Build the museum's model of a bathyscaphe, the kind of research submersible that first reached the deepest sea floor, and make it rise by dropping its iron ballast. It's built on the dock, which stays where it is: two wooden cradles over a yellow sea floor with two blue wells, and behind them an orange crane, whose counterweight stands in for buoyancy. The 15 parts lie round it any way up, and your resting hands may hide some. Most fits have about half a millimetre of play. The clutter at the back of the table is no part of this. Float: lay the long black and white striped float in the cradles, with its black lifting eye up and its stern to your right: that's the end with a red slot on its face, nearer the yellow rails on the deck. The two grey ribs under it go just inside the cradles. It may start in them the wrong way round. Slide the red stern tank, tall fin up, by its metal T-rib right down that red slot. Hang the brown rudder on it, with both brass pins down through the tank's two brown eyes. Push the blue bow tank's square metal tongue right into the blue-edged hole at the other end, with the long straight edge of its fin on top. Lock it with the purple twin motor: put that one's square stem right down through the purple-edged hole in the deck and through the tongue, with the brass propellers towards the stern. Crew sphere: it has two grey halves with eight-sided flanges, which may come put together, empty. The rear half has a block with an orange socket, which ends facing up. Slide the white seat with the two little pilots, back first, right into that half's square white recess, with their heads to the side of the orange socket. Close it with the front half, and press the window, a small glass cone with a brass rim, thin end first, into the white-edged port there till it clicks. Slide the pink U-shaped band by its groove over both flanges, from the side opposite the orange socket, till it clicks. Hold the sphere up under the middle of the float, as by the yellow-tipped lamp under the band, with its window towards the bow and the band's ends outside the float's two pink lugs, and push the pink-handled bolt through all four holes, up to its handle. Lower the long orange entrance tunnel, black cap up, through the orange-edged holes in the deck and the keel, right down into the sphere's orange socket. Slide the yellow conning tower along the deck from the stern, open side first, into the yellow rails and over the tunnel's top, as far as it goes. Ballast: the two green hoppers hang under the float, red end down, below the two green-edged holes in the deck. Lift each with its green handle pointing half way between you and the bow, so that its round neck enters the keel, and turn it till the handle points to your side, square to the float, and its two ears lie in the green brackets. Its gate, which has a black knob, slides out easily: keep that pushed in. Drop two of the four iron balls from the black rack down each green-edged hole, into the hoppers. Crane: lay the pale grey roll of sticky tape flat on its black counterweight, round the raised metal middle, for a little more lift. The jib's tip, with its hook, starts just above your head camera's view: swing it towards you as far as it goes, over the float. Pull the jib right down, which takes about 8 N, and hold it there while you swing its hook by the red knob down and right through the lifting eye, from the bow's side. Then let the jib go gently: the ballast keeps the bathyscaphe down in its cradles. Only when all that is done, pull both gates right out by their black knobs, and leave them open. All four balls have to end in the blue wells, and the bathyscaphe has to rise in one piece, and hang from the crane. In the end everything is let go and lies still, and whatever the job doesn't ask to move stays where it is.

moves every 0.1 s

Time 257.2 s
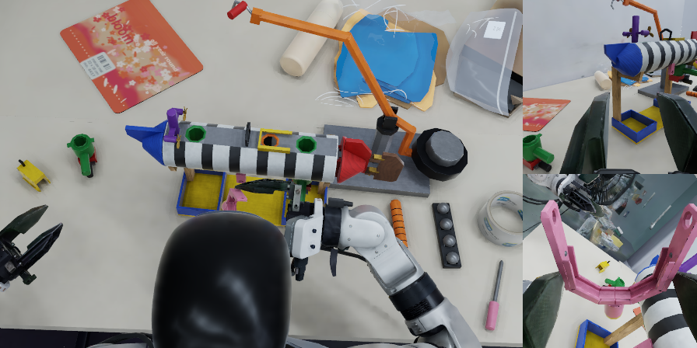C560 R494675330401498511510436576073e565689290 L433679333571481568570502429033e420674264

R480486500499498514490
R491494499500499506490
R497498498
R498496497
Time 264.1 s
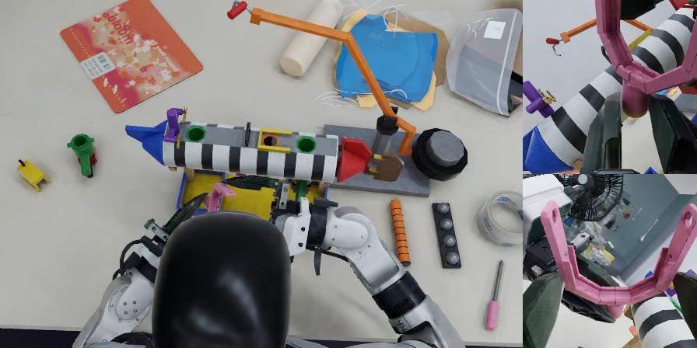C560 R489672330402486510517438577073e561692292 L488679339562474574569563465018e437699267

L500500500500500500492
L500500500500500500492
L500500500500500500492
hold
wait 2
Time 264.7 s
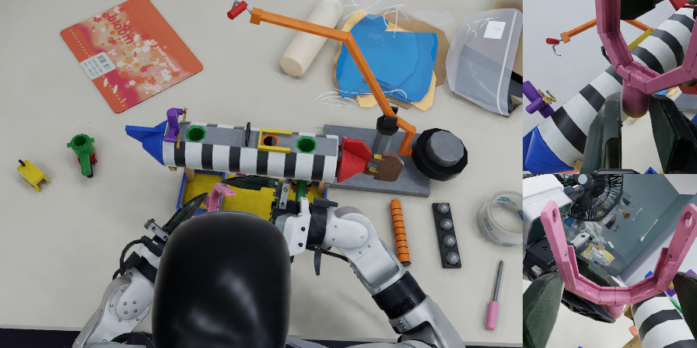C560 R489672330402486510517438577073e561692292 L488679339562474574569563465018e437699267

R500500500500500500514
R500500500500499500510
R500500500500499500507
hold
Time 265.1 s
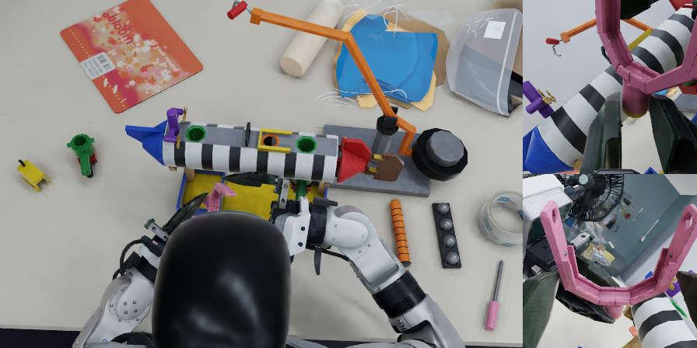C560 R489672330401486510516438576081e561692292 L488679339562474574569563465018e437699267

hold
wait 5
R511502499
R522503498
R526512496496503498500
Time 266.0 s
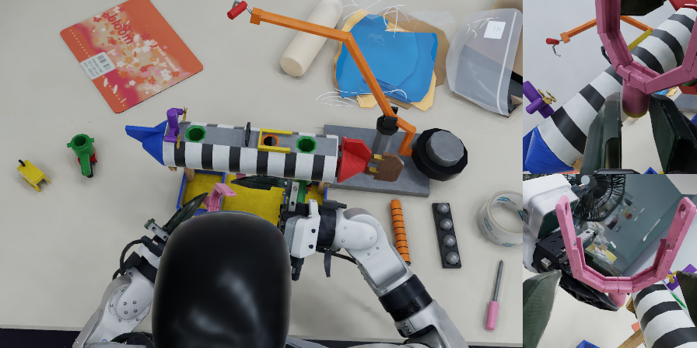C560 R493674330401487510516439578081e563692289 L488679339562474574569563465018e437699267

R523518494492504498500
R510527490487506497500
R499531489484506496500
R491537489481507494492
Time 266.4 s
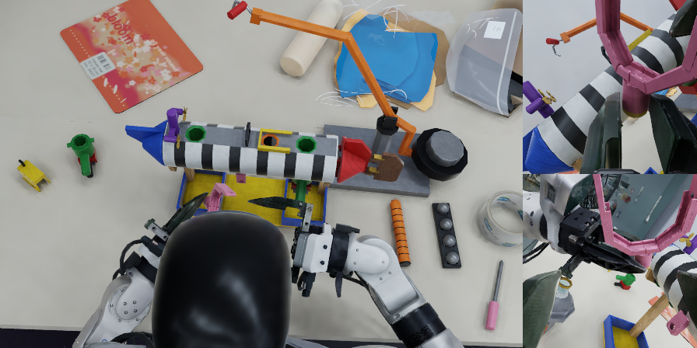C560 R496683326402492519520453586079e566692280 L488679339562474574569563465018e437699267

R490540488480507493492
R490541488479508494484
R489540487479507494484
R489538488481507494484
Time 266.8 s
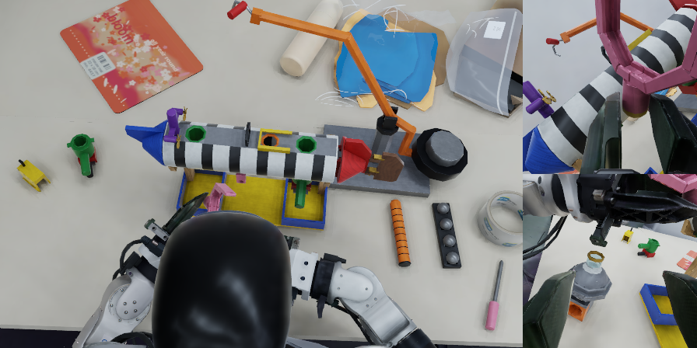C560 R493696322404504528526475593059e565693273 L488679339562474574569563465018e437699267

R491533489484505495484
R493528490486504496484
R496518492491503497484
R497516493493503497484
